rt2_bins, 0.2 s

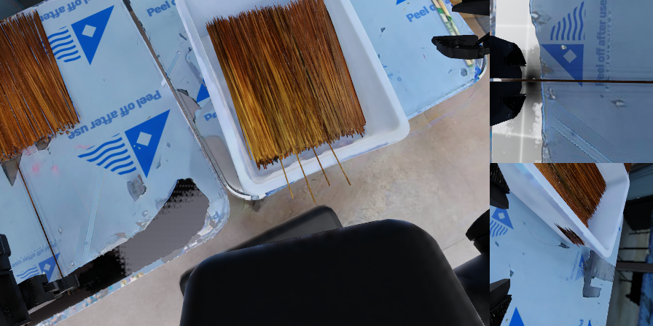R 370 -546 187, 70 40 -59, 48 -88 -4, 82. L 229 438 23, -3 -1 -100, 5 -100 0, 3. Camera 166 13 823, 18 -9 -98, -44 -90 0

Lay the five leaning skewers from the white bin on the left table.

0 128 128 128 128 128 128 0 128 128 128 128 127 128 212
